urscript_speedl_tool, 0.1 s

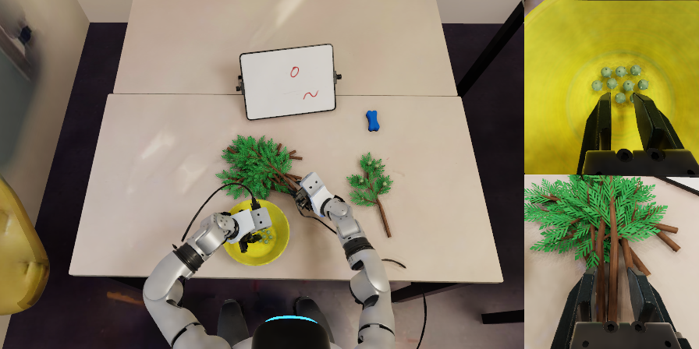R 78 971 382, -63 46 63, 71 0 71, 29. L -26 976 254, 50 86 14, 31 -2 -95, 21. Camera 1008, -1 92 40, 100 1 0

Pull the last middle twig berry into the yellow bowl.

speedl(in_tool([0.011, -0.004, 0.001, 0.00, 0.00, 0.00]), a=5) # right
rq_move(152) # right
speedl(in_tool([0.002, 0.002, 0.002, 0.00, 0.00, 0.00]), a=5) # left
rq_move(185) # left
